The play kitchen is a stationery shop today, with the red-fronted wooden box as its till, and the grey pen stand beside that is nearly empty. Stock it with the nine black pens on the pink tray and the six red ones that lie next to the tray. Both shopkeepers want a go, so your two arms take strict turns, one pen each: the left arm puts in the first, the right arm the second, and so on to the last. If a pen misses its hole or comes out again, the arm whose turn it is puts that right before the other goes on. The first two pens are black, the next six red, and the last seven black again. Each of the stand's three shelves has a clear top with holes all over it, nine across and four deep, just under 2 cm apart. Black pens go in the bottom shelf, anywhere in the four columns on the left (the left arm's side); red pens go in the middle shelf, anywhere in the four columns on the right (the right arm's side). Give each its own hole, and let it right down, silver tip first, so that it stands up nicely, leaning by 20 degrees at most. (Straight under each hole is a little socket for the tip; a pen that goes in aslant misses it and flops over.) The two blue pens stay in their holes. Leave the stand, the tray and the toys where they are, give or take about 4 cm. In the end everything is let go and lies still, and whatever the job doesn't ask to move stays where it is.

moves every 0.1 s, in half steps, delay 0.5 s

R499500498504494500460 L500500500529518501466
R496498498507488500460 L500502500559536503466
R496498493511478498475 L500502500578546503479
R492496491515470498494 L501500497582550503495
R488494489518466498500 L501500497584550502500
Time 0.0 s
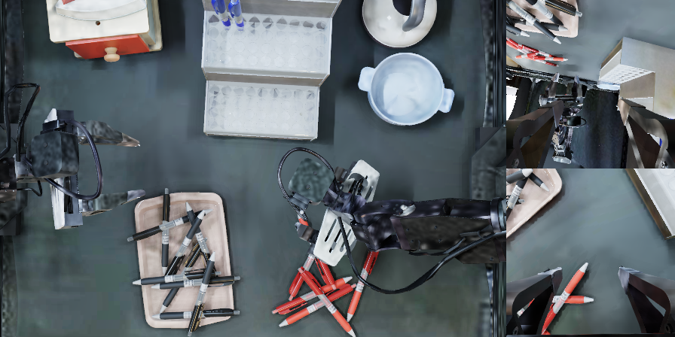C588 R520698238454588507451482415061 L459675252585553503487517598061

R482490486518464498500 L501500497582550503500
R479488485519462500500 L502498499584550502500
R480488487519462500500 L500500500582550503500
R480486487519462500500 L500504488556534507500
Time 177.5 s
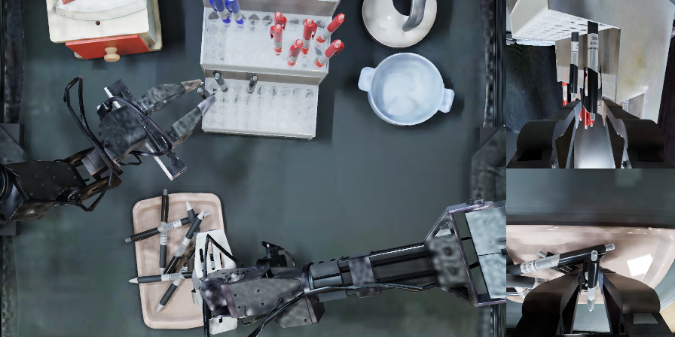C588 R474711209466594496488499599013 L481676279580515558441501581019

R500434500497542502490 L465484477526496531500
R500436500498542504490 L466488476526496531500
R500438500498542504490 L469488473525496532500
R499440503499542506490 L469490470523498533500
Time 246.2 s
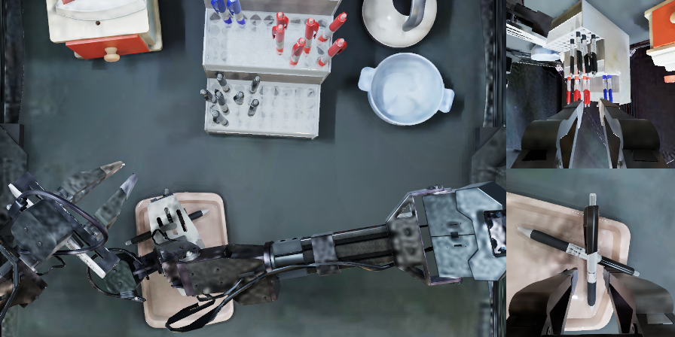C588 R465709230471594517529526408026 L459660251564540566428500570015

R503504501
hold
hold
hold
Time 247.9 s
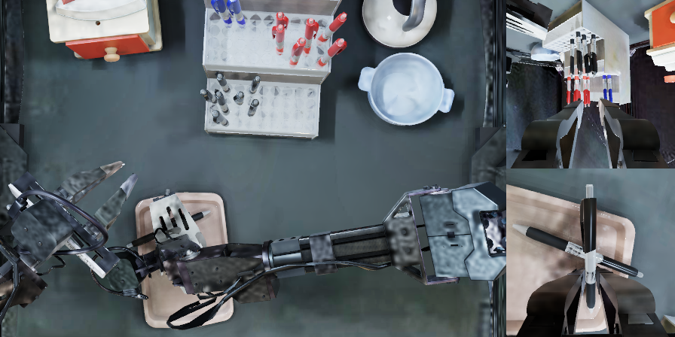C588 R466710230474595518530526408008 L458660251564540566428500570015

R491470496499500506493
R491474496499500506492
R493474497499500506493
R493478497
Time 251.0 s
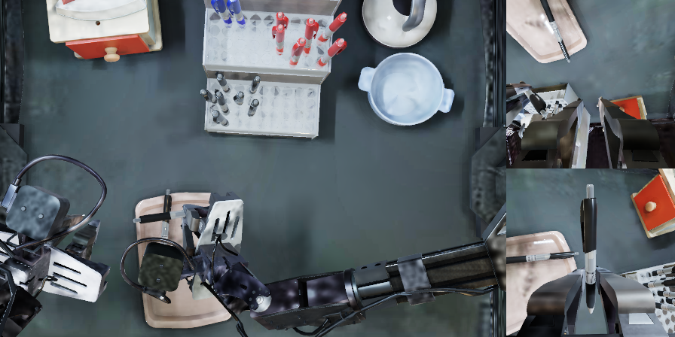C588 R475681239444567549470539413008 L444672233521590539405509530015

R548500538520526528493 L499558487474484512500
R548502538520526528493 L495548492479486508500
R545506538518526529493 L495530496487490506500
R543508539518526529493 L494516499493496504500
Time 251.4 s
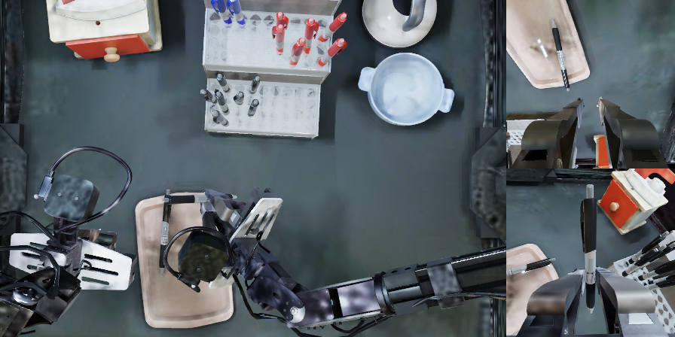C588 R483677245441551563447535423008 L446683227510598520401507515015

R541516538519526526493 L496506500
R537520536519526523493 L497504502
R525522525516516514493 L496506505
R520524525515516512493 L495506503
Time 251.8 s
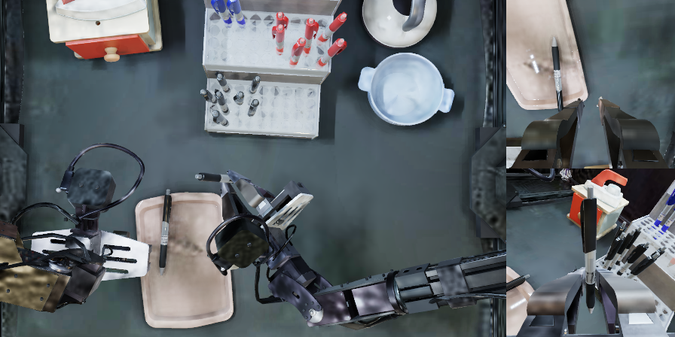C588 R490675252444536575430528435008 L447691225504600509400503507015

R518522529516518514493 L497504502
R517522527513518513493
R512518526512516511493
R507516522512516511493
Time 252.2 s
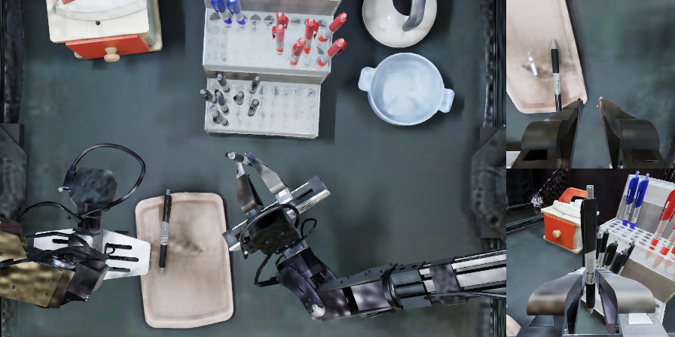C588 R495673258453519586415515450008 L446692225503600507400502506015

R506516520512516511493
R503516517510510508493
R503516517510510508493
R502516518510512508493
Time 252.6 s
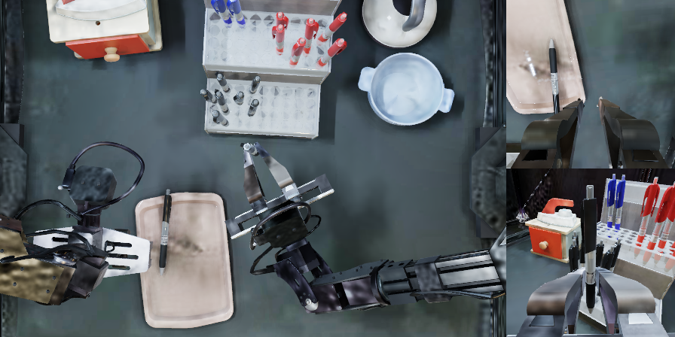C588 R498674261459511591409508459008 L446692225502600507400502506015

R501516513508508505493
R501518509507504500493
R502514503505500497493
R503514505505500497493
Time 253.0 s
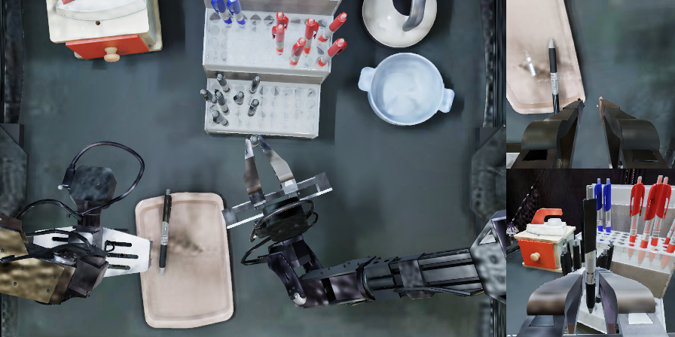C588 R498674264466504594406501466008 L446692225502600507400501506015

R502516503504500495493
R502516503504500495493
R502512503504500495493
R502508503
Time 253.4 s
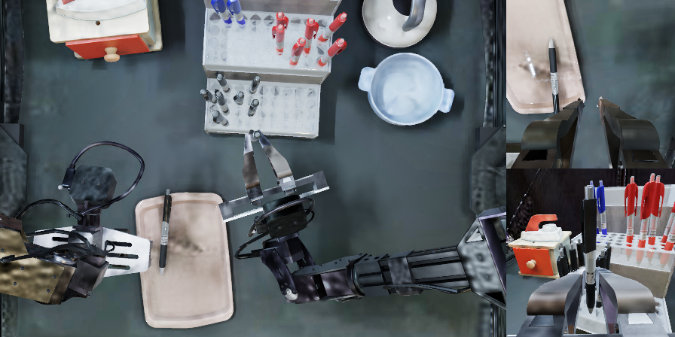C588 R498674266470501595405497470008 L446692225502600507400501506015

R504506502
R504506502
hold
hold
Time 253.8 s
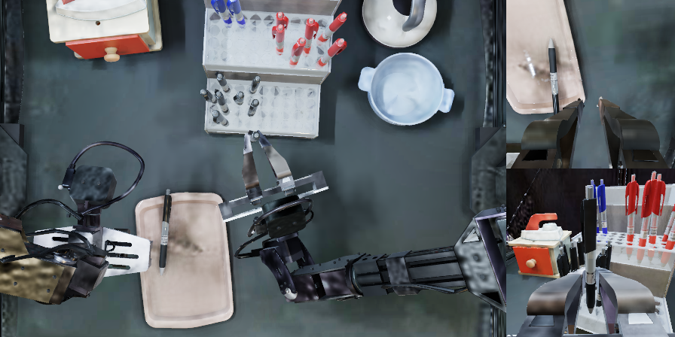C588 R498675266470501595405498470008 L446692225502600507400501506015

hold
hold
hold
R497506518497506499493 L513502499502500499512
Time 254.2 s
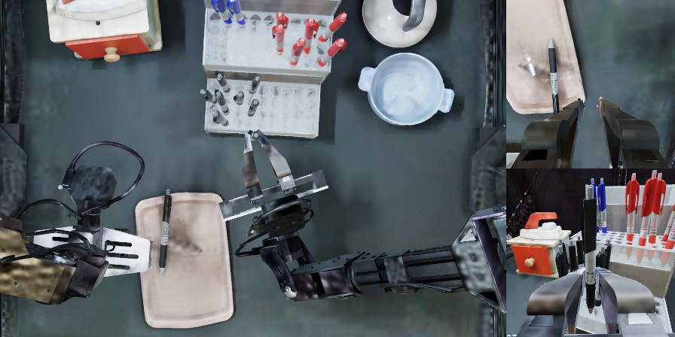C588 R498676266470500595405499470008 L446692225502600507400501506015

R495510536492510498493 L528504499502500499512
R492520540490514499493 L549514500500500500508
R490526532488514500493 L561520499
R492522517490510499493 L551516499
R493510507494504501493 L543514497
R492502498 L537516495
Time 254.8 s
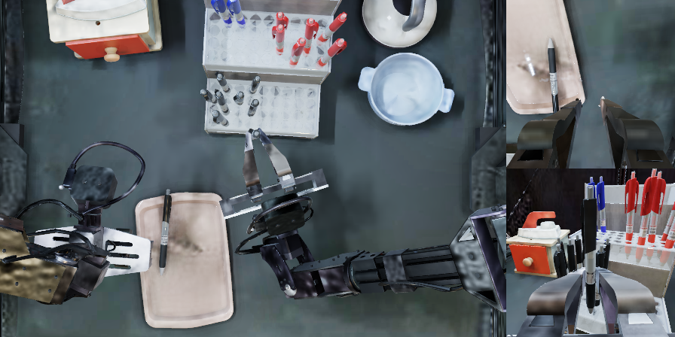C588 R498677268471501596404500471008 L446693225501600508400501506022

R492498495 L534518498
R493496497 L531514497
R493496497 L525508498
R495496496 L521506499
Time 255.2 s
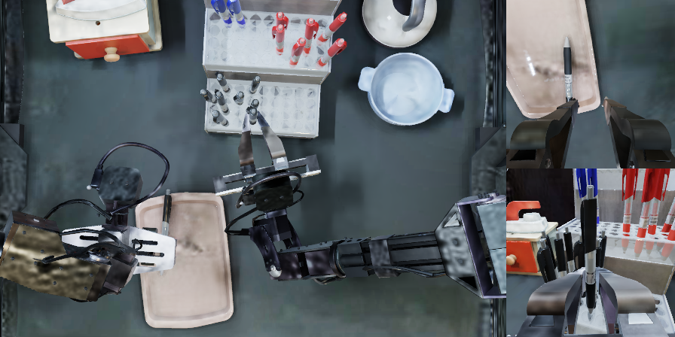C588 R498681273479506598402500479008 L454697225500600508400500506027

R495496496 L519506500
L519508500
L519508500
L519506500
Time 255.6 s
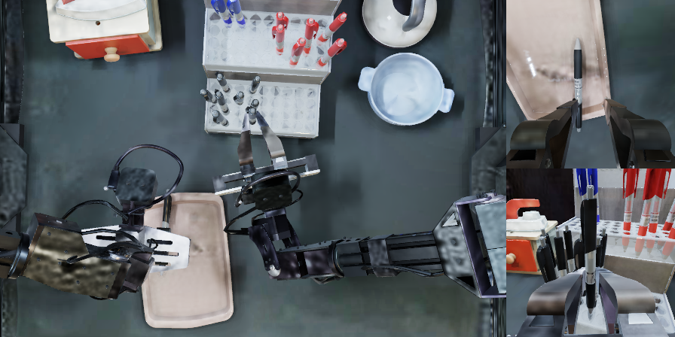C588 R498682273479506598402500479008 L458701225500600507400500506027

L516500499
L513498499
L511494498
L509496499
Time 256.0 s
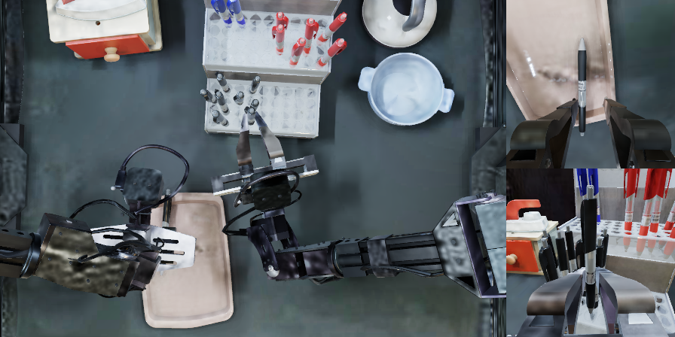C588 R497681273479507598402499479008 L459703225500600508400500505027

L511494498
L511494498
L509494499
L504498500
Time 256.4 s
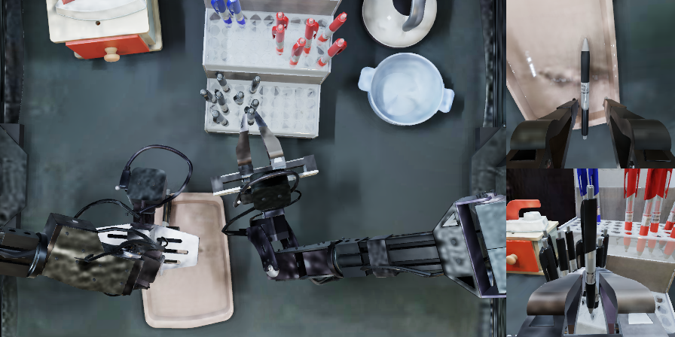C588 R497681273479507598402499479008 L460704225500600507400500505027

hold
hold
hold
hold
hold
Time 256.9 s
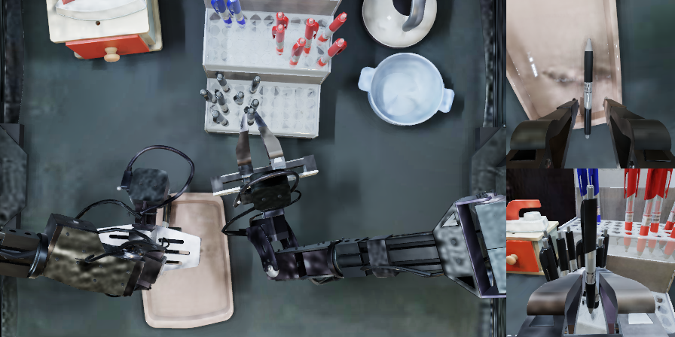C588 R497681273479507598402499479008 L461703225501600507400501506027

R498516501501500497493 L492516505501500502500
R498530501 L484530508502502503500
R498532501 L482528509
R500534500 L485526507
R499534498 L489526505
R497536499 L489526505
R497536499 L490524506
R500528500 L489520505
